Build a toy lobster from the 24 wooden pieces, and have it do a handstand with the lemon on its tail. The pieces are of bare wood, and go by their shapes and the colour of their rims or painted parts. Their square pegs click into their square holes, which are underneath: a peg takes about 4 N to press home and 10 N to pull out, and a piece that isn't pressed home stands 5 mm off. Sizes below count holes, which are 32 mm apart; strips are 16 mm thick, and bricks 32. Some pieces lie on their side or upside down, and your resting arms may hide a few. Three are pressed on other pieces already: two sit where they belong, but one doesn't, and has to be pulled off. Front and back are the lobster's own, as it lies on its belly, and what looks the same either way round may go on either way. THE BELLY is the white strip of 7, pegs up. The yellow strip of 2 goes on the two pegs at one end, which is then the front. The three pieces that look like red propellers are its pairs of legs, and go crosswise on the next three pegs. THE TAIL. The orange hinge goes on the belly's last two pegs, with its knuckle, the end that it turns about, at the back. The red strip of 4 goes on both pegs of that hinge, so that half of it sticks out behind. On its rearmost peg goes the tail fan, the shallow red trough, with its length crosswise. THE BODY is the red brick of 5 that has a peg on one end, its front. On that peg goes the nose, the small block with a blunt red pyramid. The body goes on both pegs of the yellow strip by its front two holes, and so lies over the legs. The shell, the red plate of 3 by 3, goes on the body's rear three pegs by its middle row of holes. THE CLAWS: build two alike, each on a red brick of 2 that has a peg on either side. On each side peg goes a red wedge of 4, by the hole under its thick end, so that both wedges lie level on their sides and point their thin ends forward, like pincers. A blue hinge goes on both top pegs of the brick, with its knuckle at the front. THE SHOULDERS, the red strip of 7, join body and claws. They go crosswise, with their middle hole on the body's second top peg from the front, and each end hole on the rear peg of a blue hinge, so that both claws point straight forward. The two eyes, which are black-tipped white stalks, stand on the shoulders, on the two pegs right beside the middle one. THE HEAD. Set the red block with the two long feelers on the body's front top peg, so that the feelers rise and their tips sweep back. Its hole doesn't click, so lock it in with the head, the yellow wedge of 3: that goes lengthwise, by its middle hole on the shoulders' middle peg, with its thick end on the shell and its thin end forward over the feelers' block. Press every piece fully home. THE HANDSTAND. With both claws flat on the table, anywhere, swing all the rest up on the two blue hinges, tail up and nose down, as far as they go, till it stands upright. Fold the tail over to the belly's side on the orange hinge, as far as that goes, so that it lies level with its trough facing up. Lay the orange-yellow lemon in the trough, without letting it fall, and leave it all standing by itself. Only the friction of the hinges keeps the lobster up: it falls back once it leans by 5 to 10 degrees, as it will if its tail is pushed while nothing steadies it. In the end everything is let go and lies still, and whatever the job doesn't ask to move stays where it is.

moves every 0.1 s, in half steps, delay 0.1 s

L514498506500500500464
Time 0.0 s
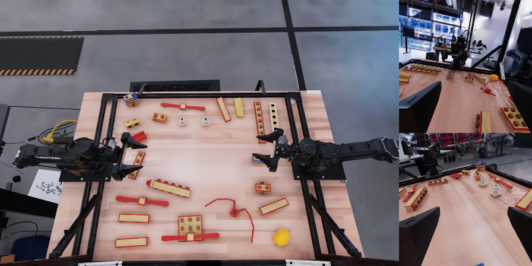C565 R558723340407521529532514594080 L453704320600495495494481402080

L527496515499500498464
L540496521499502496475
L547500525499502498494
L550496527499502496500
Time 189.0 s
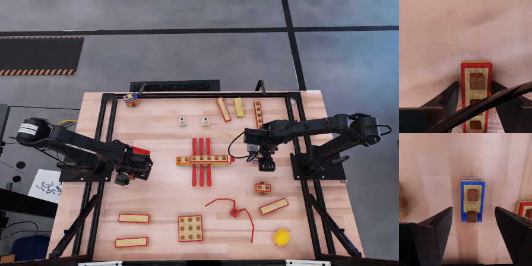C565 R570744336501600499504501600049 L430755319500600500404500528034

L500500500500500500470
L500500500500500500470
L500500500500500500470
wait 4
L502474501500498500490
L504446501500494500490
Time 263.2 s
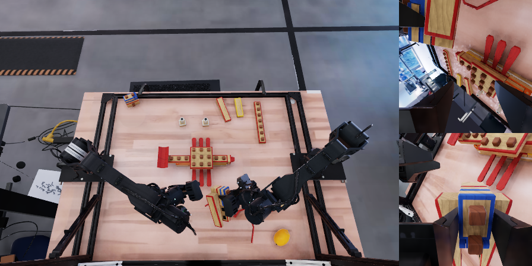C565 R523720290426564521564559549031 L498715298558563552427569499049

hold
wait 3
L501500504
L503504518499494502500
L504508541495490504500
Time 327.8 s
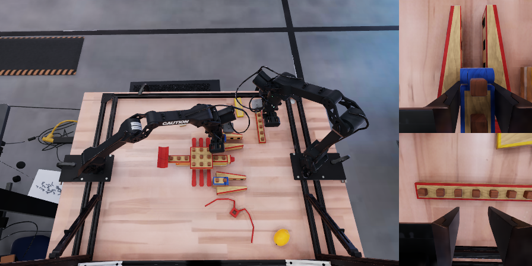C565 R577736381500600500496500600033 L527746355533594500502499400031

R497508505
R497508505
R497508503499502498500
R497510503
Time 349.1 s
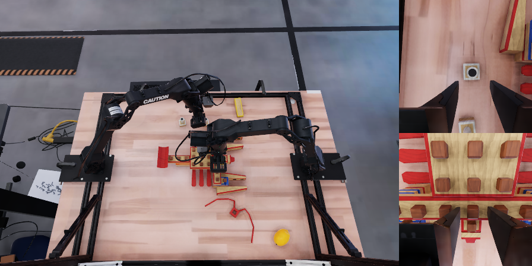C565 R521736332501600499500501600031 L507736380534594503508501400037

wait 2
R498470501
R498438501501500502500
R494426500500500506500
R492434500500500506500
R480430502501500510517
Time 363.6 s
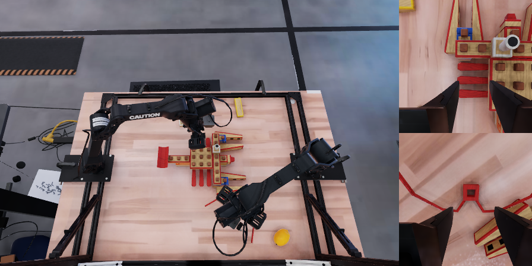C565 R539736279500600499420501559048 L506723352534594502505500400036

L460516539501494502500
L460516539
L460516539500496500500
L462514539500494500500
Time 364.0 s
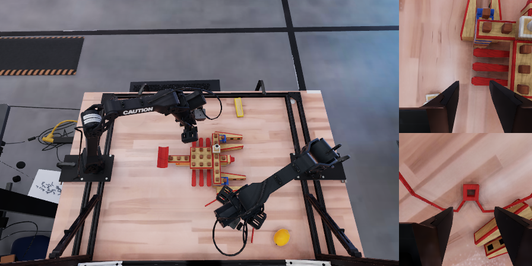C565 R539736279500600499420501559048 L497726360533594504509501400036

L462514539
L462514539500496500500
L465512536500496500500
L469512530
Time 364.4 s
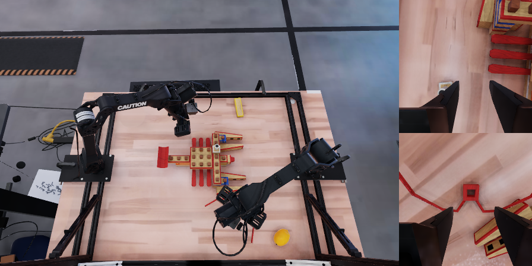C565 R539736279500600499420501559048 L490729368533594505512501401036

L476508524500496500500
L481508520
L482508518
L482506518500498500500
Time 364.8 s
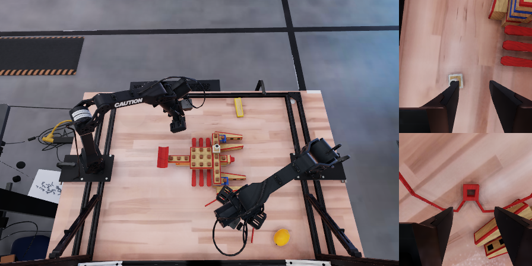C565 R539736279500600499420501559048 L485730373533594506515501401036

L482506518
L482508518500496500500
L482510518
L482510518
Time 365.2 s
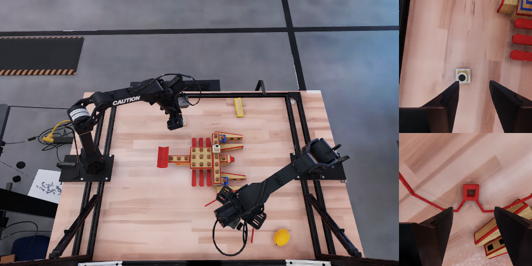C565 R539736279500600499420501559048 L481731377533594506516501401036

L488504510
L492508507
L494512508500498500500
L494514508
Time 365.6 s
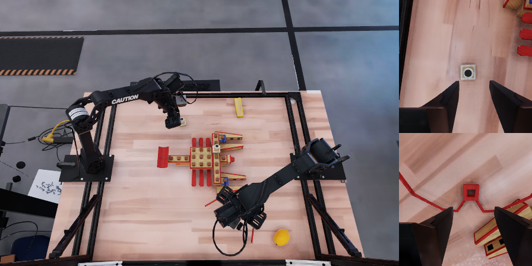C565 R539736279500600499420501559048 L479733379533594506517501401036

L497510505
L499508502
L501510502
L499512502
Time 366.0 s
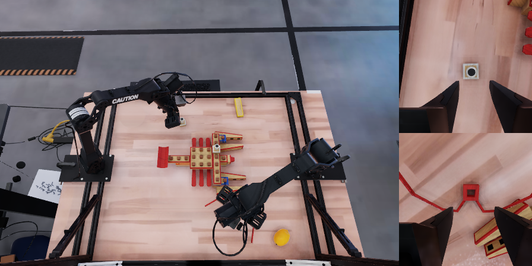C565 R539736279500600499420501559048 L479734380533594507517501402036

L499512502
L499510502
L500508500
L500504500
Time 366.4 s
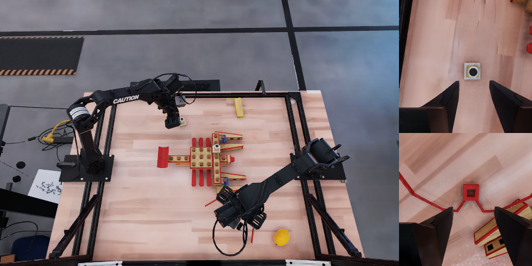C565 R539736279500600499420501559048 L478736381533594507517501402036

hold
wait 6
R500512500
R502524499
R500530500
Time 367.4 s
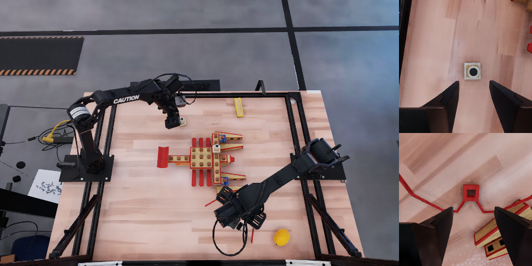C565 R539738279500600499420501559048 L478737381533594507517501402036

R500532500501500498500
R500528500
R500528500
R500524500
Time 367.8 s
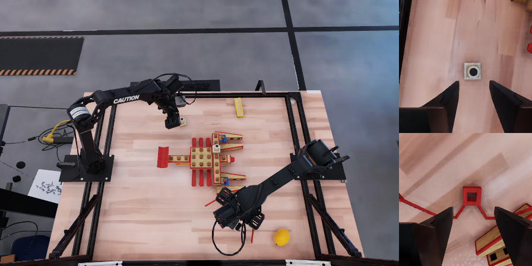C565 R539743279501600499420501559048 L478737381533594507517501402036

R502522499
R502520499
R501518502
R501512502
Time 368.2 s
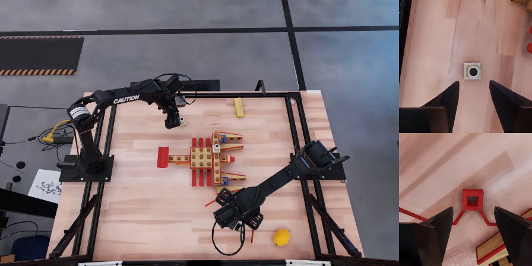C565 R539747279501600499420501560048 L478737381533594507517501402036

R500510500
R500514500
R500514500
R502512499
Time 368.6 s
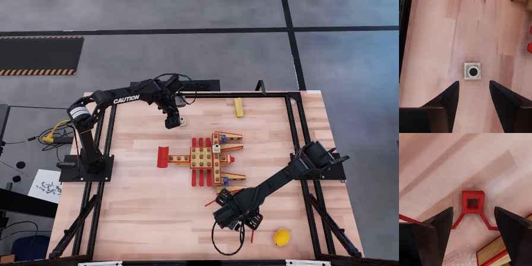C565 R539749279501600499420501560048 L478737381533594507517501402036

R502512499
R501512502
R501512502
R501510502
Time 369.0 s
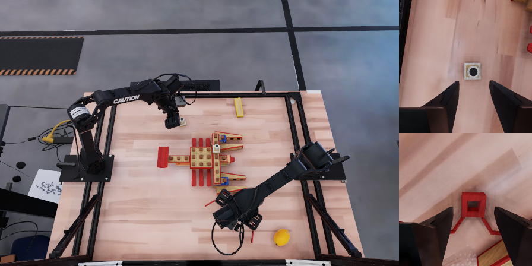C565 R539752279501600499420501560048 L478737381533594507517501402036

R500510500
R500510500
R502510499
R500510500
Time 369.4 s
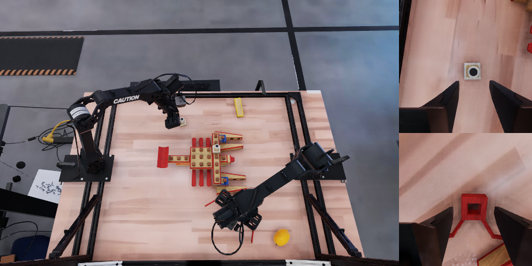C565 R539753279501600499420501560048 L478737381533594507517501402036

R501512502
R502510499
R502506499
hold
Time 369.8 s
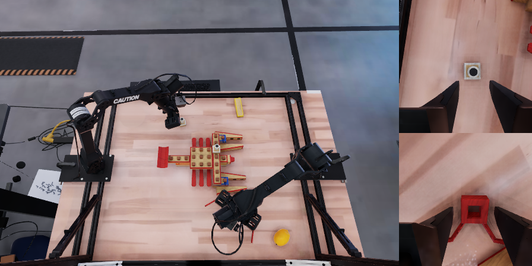C565 R539755279501600499420501560048 L478737381533594507517501402036

R501502502502502499460
R501502502502502499460
R500500500500500500465
R500500500500500500472
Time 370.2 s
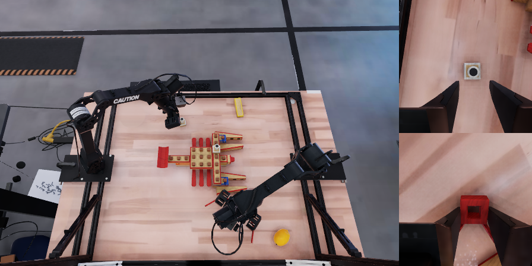C565 R539755279501600500420501560030 L478737381533594507517501402036

R500500500500500500472
R500500500500500500472
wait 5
R501474502
R499450504500502500490
R494430529500514500490
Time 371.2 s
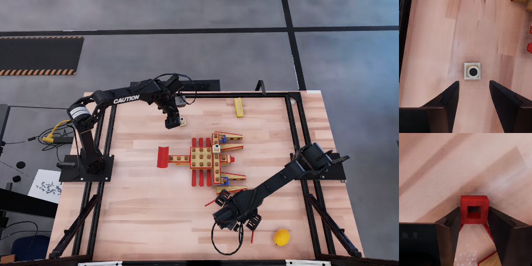C565 R539752279501600500420501560030 L478737381533594507517501402036

R492424550500524500490
R492446548498524501490
R493472531498516501490
R497486524500512500490
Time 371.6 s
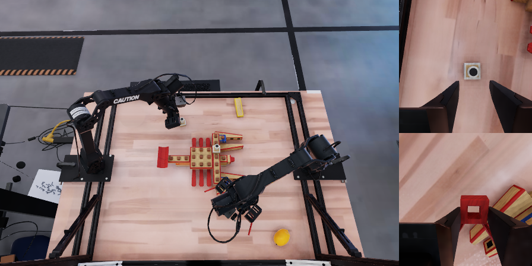C565 R537740287501600500429501570030 L478737380533594506517501402036

R497486524500512500490
R495484525500512500490
R493484525500512500490
R496486520500510500490
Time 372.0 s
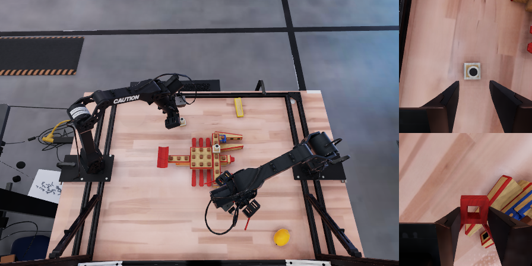C565 R537738292501600500434501576030 L478737380533594506517501402036

R496488520500510500490
R495488525500512500490
R494486527498514501490
R496486526498514501490
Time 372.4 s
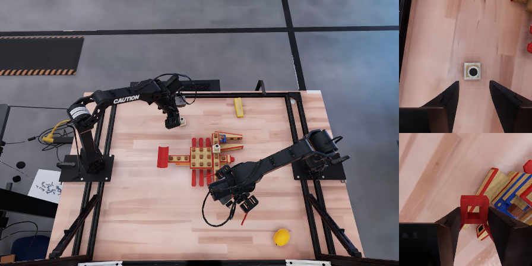C565 R536735296501600500440501580030 L478737380533594506517501402036

R496486526500514500490
R496488526500514500490
R495490518500510500490
R494490521500510500490
